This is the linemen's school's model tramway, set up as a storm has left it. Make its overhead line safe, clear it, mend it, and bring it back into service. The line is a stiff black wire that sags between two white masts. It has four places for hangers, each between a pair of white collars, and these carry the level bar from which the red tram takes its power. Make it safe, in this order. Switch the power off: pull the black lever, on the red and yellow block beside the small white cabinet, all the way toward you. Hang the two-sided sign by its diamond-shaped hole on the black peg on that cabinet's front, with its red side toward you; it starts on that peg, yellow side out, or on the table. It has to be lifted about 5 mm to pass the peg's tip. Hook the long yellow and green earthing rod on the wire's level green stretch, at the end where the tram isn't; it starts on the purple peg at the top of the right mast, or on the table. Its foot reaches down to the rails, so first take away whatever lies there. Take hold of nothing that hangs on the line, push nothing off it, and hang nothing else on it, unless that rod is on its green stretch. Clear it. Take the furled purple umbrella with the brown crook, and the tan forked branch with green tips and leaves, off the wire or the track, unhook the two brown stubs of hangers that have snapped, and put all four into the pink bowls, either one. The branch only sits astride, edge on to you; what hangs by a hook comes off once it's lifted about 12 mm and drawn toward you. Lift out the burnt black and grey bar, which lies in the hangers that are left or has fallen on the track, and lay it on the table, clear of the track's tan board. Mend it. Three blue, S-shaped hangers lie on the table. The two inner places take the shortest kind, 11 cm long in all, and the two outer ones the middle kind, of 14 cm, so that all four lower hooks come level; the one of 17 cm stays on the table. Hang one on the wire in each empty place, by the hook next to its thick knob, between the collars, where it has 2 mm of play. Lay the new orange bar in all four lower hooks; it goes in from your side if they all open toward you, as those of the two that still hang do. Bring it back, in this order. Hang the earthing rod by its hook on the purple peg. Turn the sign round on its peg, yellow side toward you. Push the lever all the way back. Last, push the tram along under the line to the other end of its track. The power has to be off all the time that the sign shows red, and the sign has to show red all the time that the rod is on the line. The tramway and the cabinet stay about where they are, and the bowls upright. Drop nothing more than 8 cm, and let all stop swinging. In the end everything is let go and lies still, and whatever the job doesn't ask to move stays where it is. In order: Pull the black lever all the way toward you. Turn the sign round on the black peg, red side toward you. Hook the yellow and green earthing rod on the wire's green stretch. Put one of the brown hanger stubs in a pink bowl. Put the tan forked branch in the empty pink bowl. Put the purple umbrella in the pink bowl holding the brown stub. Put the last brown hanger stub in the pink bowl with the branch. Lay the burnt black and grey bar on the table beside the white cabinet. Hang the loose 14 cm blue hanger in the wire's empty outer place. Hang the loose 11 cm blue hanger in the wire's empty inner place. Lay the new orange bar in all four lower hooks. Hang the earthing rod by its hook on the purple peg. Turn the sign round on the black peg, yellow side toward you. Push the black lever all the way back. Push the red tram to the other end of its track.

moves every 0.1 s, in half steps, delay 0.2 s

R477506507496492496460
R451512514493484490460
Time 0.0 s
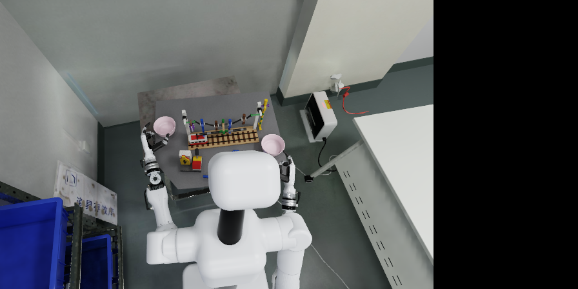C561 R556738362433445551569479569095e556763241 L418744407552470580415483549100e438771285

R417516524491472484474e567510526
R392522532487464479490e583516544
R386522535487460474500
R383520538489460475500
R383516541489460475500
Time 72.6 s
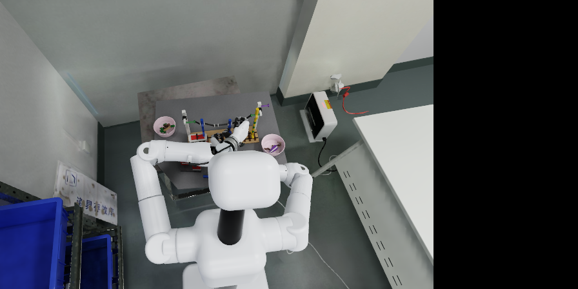C561 R502761398539570560409518538005e577738341 L508732398464564568593516533022e432683341

L495510510499502499500
L490520519497504497500
L483524523
L483522520499500499500
L489514512499500499495
L493506507499500499495
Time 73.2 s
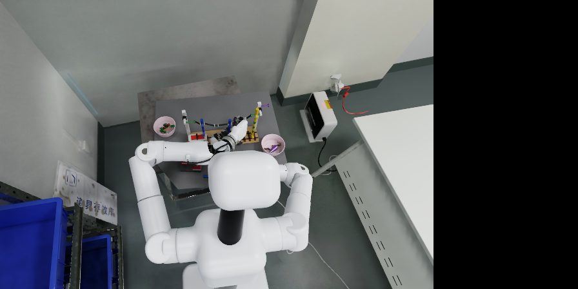C561 R501761398539570560409518537005e577738341 L507735402467565569594515531022e430685341

L497502503500500500478
L497502503500500500480
L501502501500500500493
L500502500500500500493
L500500500500500500493
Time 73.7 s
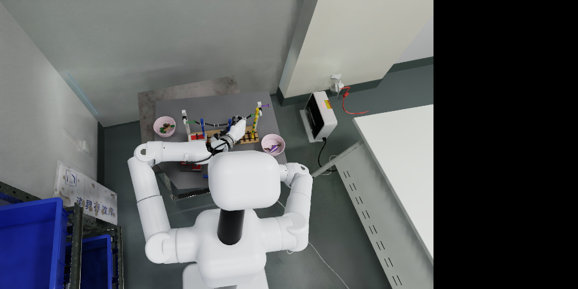C561 R502761398539570560409518537005e577738341 L506736403467565568594515531012e429686341

hold
R499500499500500500520
R499500499500500500520
R495490491500500500509
R491482484
R483472475499500501500 L508496500503512497493
R478468469497502503500 L518490500506524495493
R471480459489504512500 L526484499507538493493
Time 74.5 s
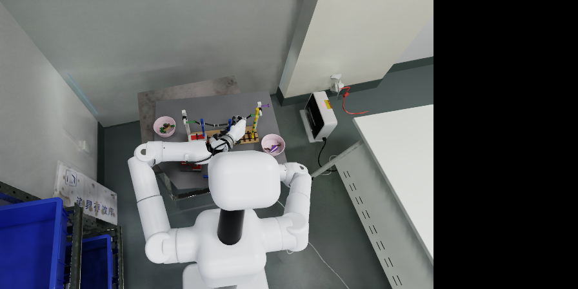C561 R501759396539570560409519538014e575738342 L507736403469565569595514529012e428686341

R469494450480506523500 L533478497508550490493
R475508442472510528500 L531476502509554489493
R482518438466512531500 L529474506510554491493
R488522438460512533500e502518487 L528478510510552491493
R496524439457514536500e514516485 L529478514509552489493
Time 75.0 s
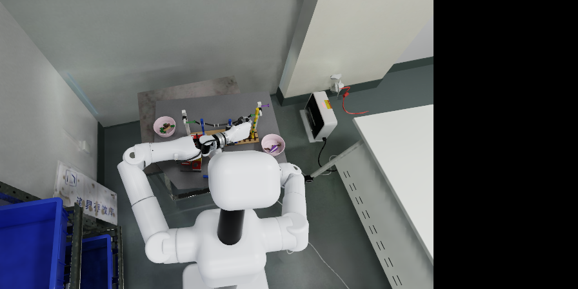C561 R495756384530584545410510542014e570741342 L517730401508560579599505486012e420687338

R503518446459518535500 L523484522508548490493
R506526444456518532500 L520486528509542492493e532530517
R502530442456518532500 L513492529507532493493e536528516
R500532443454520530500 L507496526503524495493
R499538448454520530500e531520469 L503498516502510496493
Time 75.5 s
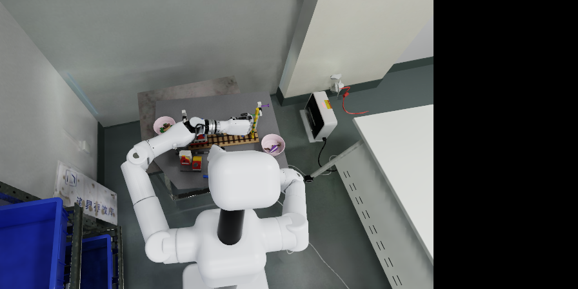C561 R494760370502600506415498553014e572747337 L523725405548552571583500444012e422691339

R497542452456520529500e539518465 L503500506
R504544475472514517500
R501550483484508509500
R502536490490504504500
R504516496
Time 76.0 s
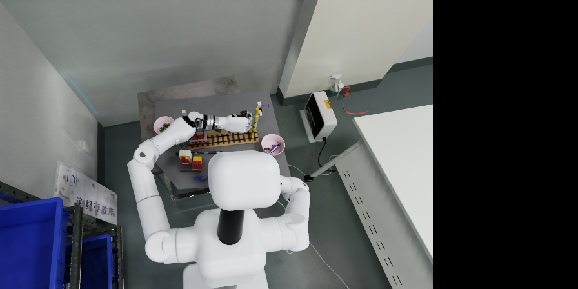C561 R492768359477594476424498564014e578753329 L524725408554550568579499438012e426693341

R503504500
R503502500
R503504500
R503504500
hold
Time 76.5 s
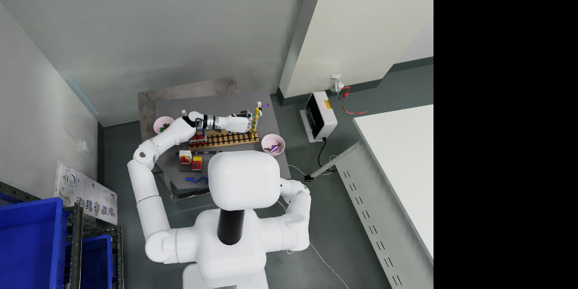C561 R492771358476593474424499565014e579755326 L524725408554550568579499438012e426693341

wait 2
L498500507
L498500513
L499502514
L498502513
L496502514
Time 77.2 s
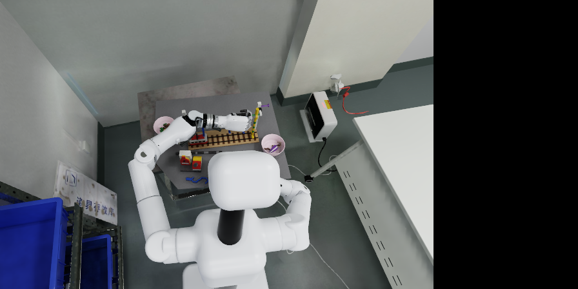C561 R493772358476593473424499566014e579755326 L524725409554549568579499438012e427694341

L496504514
L498504513
L496504514
L498504513
L498510507
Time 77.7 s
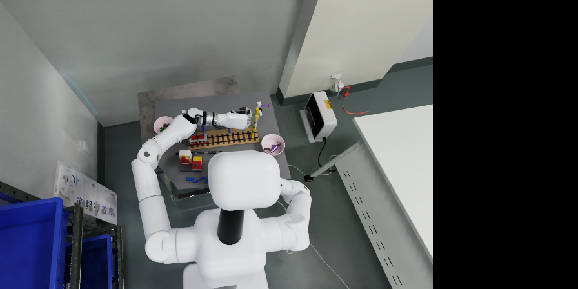C561 R493772358476593473424499566014e579755326 L523724412555549568578499438012e429694342

L499516501
L500516500
L499516501
L499518501
L497516500
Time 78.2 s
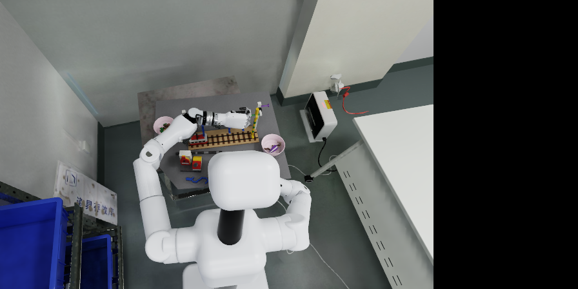C561 R493772358476593473424499566014e579755326 L523726413555549568578498438012e431695342

L497510500
L499506501
L499506501
L499506501
L497506500
L500506500
L500504500
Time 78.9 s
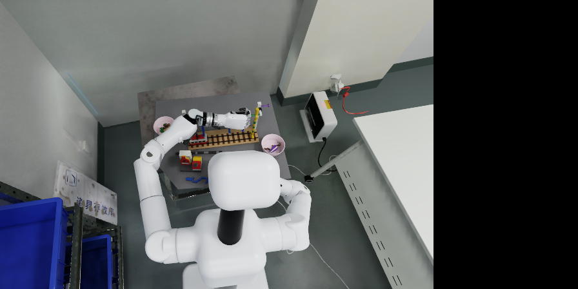C561 R493772358476593473424499566014e580754326 L523728414555549568579498438012e431696343

L500500500
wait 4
R519492512 L500498500500500500520
R541486525 L500498500500500500520
R575482545503502497500 L495492491500500500510
R600478558 L488486484
R614480567504504496500 L477478475
R617486570504504496500 L471474467499496499500
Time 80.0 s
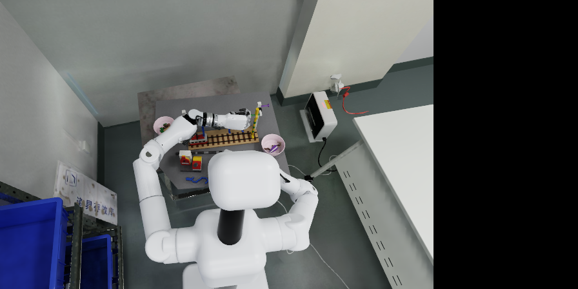C561 R502768364475593473424498565014e587750325 L522728412554550568578499438021e429696342

R615492568502504496500 L460486453486484499496
R615492568502506496500 L452502441474472501500
R591494553502504496500 L446522428467466503500
R567498539 L442534420466464501500
R533498519 L439548415464464502500
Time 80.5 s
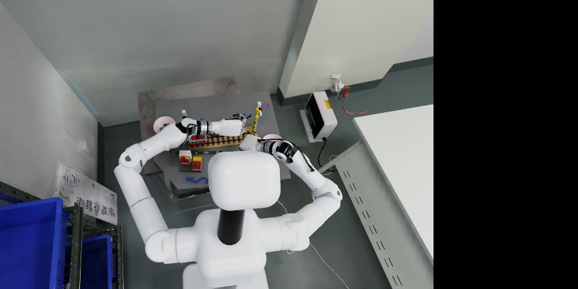C561 R529763381475594477425497566014e604740320 L513727401543560568587492452021e414691335

R512498508 L437558412462460502500
L437562412459460502500
L438564410459460502500
L439566415460458504500e461532463
L441568413460460504500e466536466
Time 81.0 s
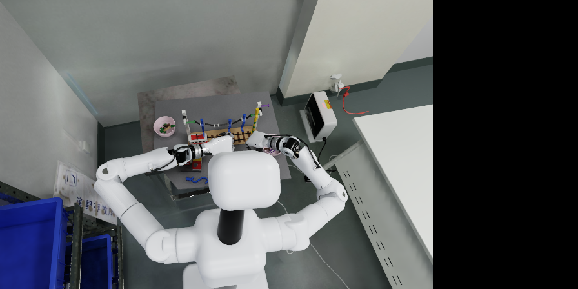C561 R535763385476594477425497567014e607737319 L498741379518582554598485491021e398693324

L445568415460460501500
L446570419460458501500
L453576430462460502500
L459578440462464502500
L478566463474478501500
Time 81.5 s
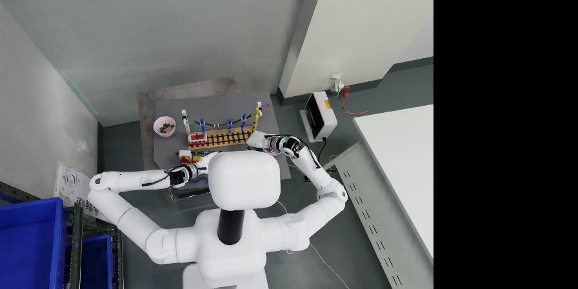C561 R535763385476594477425497567014e607737319 L483759359499597524594492534021e391700317

L491552484487490501500
L497528494494496500500e500526497
L499510499e499516496
hold
hold
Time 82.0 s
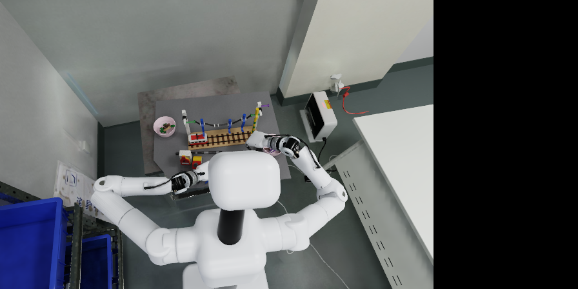C561 R535763385476594477425497567014e607737319 L479771353496600508588500547021e391706316

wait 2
L499506501501498499500
L500516503
L499522501499496501500
L500522500
L501514499500498500492
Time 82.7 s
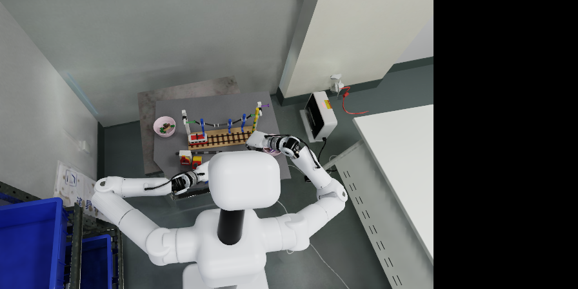C561 R535763385476594477425497567014e607737319 L479773353496600509587499548021e391708316

L500508497500500500492
L500504497500500500485
L500504500500500500488
hold
hold
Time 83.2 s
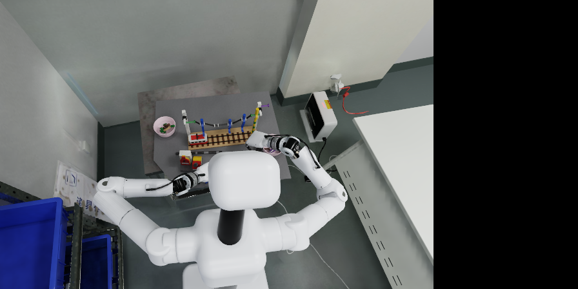C561 R535763385476594477425497567014e607737319 L479776354496599509587499549004e391709316

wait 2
R494494500497506511511 L500478500
R490490498495510521511 L500454500
R485490492490514536506 L509430513500494479500
R481488488486516547500 L514422522498486459500
R482494486482520549500 L506436527497480449500
R481498485480520550500 L504450526496478447500
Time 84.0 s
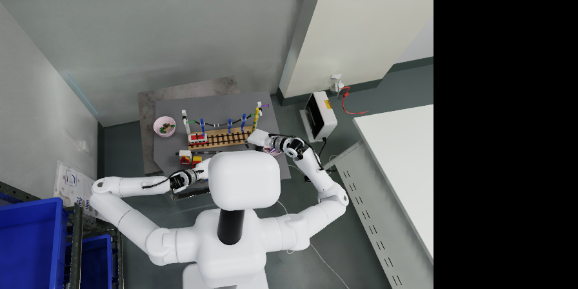C561 R531758385455586477432484572023e608739314 L480766355506600507585491552004e389707313

R477496483480518553500 L500464524494478449500
R475498482480518553500 L500466524496478447500
R475496485480520553500 L496470522496476447500e484536450
R474494483480518553500 L497470521496476447500e490540456
R473492484480518553500 L497470521494478446500
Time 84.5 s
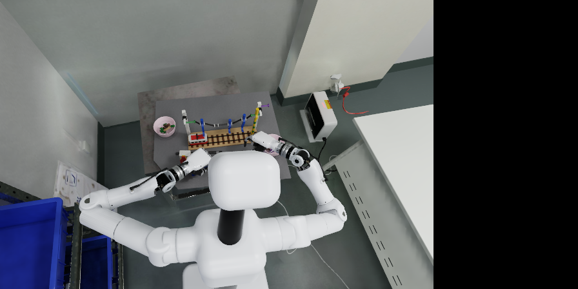C561 R527752383417552479458468585023e606749301 L483753361552585509560456566004e382710300

R471492486480520556500 L494470524496478447500
R471488486480520556500 L492466526497478449500
R471488486482520554500 L494462527497478446500
R472484487483520556500 L494458532499478445500
R472484490481520557500 L494458535497480446500
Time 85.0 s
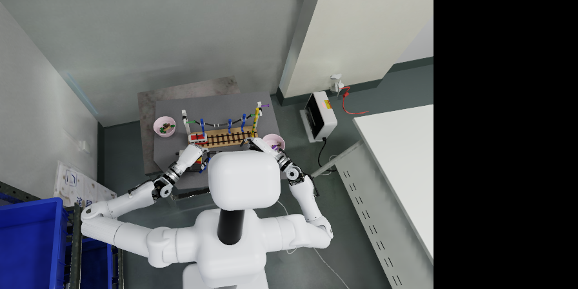C561 R520748380401505491490468594023e594763287 L482742368583551522518437576004e381720293

R471482491483520556500 L494456538499480448500
R468480491484520557500 L494454541500480446500
R465476494484520557500 L496454541500482443500e548578508
R462472497483518556500 L498454542500482443500e558582510
R466470501489514542500 L502460538499480445500
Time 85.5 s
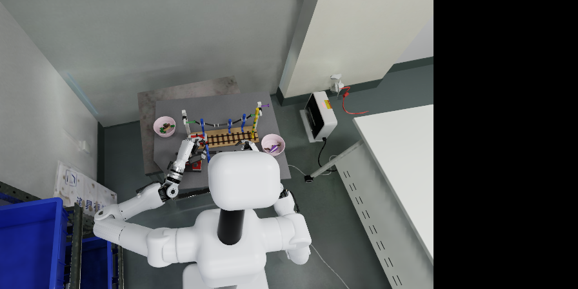C561 R512742378410457510519483597023e573772273 L479730378592506539472440575004e388734294

R468472507493510528500e466504498 L507460534499482445500
R484484506495506512500e511500512 L514464525497484443500
R500498503 L519470518497484443500
L521482505498490456500e603576486
L519492497497494467500e591564472
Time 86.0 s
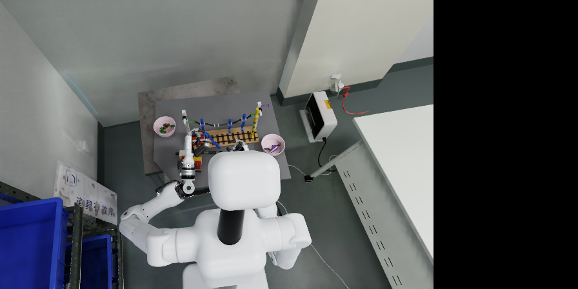C561 R505736379426437522531496595023e559774269 L480720387575463554435465567004e406753298

Re524498508 L506502497497494481500
Re524498508 L503500500497498494500
L496498501
L497496500
L497496500
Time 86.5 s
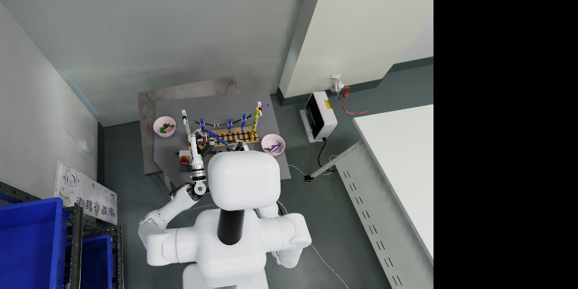C561 R505737379425437522531496595023e562774270 L483719387565450558426480565004e421763295

hold
hold
hold
hold
hold
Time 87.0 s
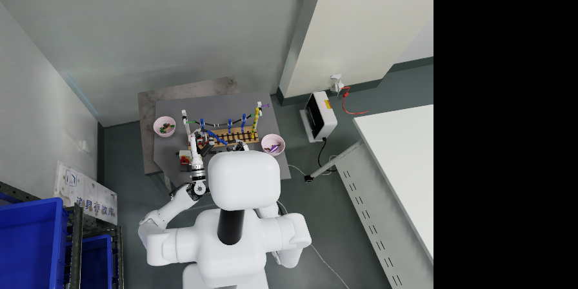C561 R505737379425437522531496595023e562774270 L483719387564450558426480565004e421763295

hold
R491492502
R483484505501500501500
R481478506
R481478506e507502526
R488486505503500500495e517500522
R498494504503500497495
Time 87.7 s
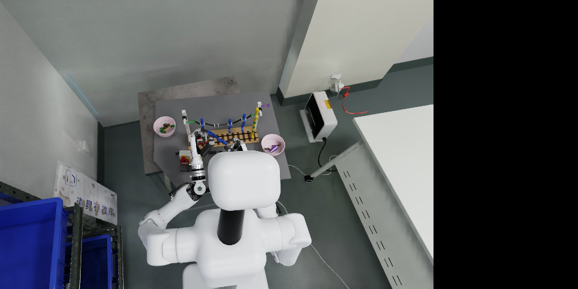C561 R502734379426436522531497595023e561774272 L483719387564450558426480565004e421763295

R501500501501500499477
R500500500500500500479
R500500500500500500494
R500500500500500500494e514498506
R500500500500500500494e514498506
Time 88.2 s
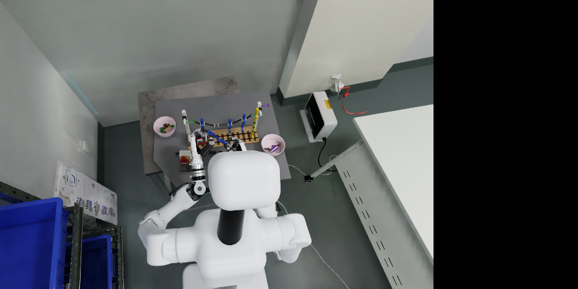C561 R501733380426436521531495595012e563774275 L483719387564450558426480565004e421763295

hold
hold
hold
L500500500500500500519
L500500500500500500519
L493506493500500500510e508512474
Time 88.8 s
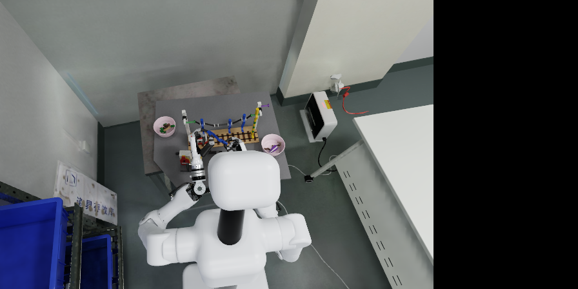C561 R501733380426436521531495595012e565774276 L483719387565450558426480565004e421763295

L485512486e505516461
R498500504503498489494 L477522480
R495500507505494479494e541494530 L474522477
R497498511512490462494e562488551 L469510477
R494496514515486451494 L463498477e480500459
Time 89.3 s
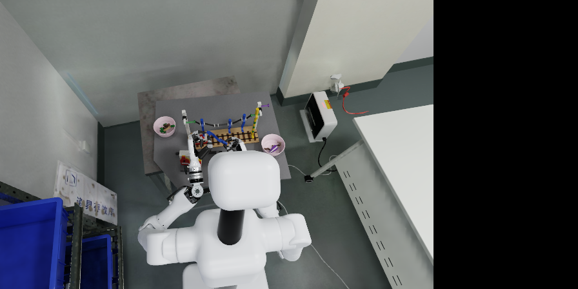C561 R500733380423440520530493595012e567774278 L480721384564450558426480565013e420765289

R496494517518486446494 L450484478e473496457
R496492517520486444494 L440480478
R498492518517488444494 L446480484
R498490518518486446494 L455482486
R498488518520486444494 L474490492
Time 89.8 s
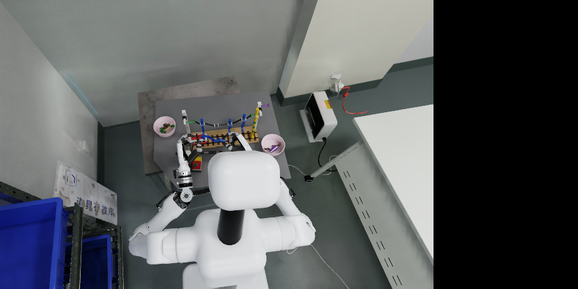C561 R499734384403477504510473596012e583767294 L468718379564450558426480565013e412763280

R499490523520488444494 L492498497
R499486523521486446494
R500484524520486447494
R503482527520490450494
R501478526519490456494
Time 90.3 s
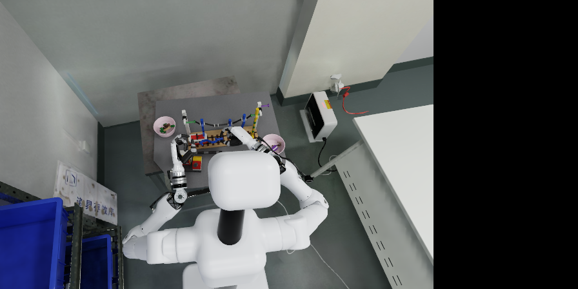C561 R496734387404527489479462590012e595752315 L463716378564450558426480564013e408760278

R500478524516492461494
R500480521515494465494
R498482518513492470494
R498484518513492472494
R496484517513492470494
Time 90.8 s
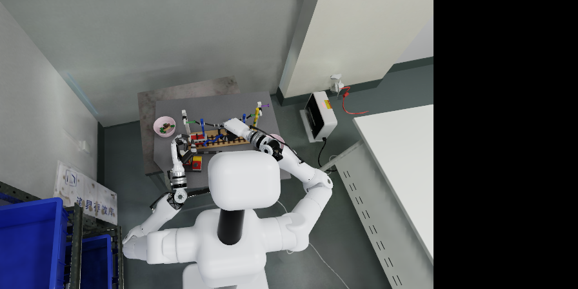C561 R496734390423562485456465583012e596736332 L463716377564450558426480565013e408760278

R494486514512492468494
R491482516515490463494
R490482519516488458494
R489478523518486454494
R486478526520484450494
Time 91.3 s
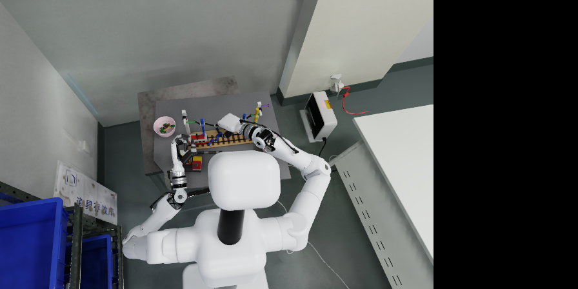C561 R495735394449585486439475575012e590723342 L464716377564450558426480565013e408760278

R483476532518484451494
R481476536520486453494e424440538
R481480533516488464494e435458526
R480486523510490475494
R488492514505496488494
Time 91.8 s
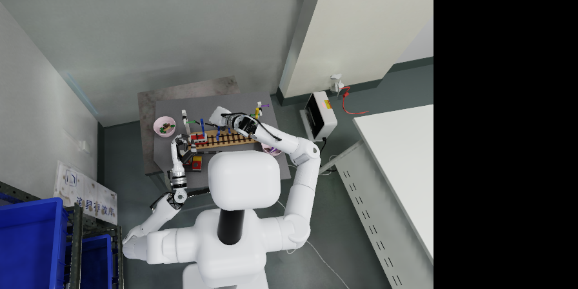C561 R494733402492600496424496564012e577707352 L464716377564450558426480565013e408760278

R491492502
hold
hold
hold
R500498503500500503494
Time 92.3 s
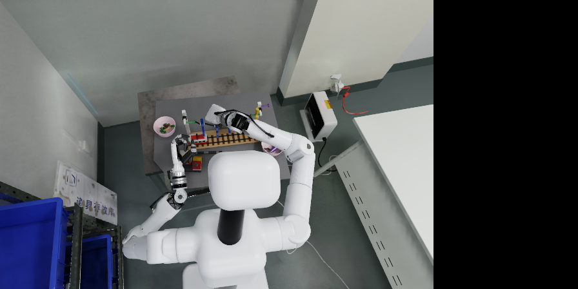C561 R492732404500600499421501562012e572704354 L464716377564450558426480565013e408760278

R498498504503498506494
R498500510
R501504513
R499502514
R498500513
R496500514
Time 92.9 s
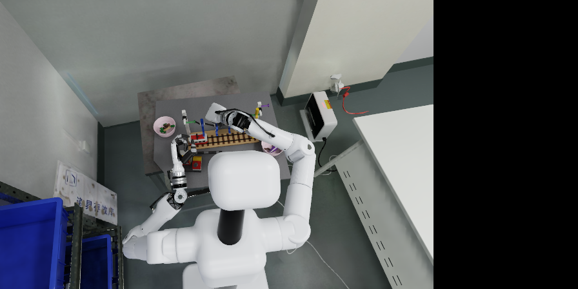C561 R492731406498600500421498561012e572704354 L464716377564450558426480565014e408760278

R496500514
R496500514
R497500511
R497504505
R499510501
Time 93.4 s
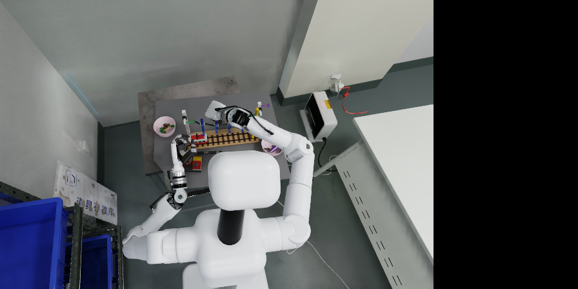C561 R492732409498600500421498561012e571704354 L464716377564450558426480565014e408760278

R499512501
R500516500
R500516500
R500514500
R500508500
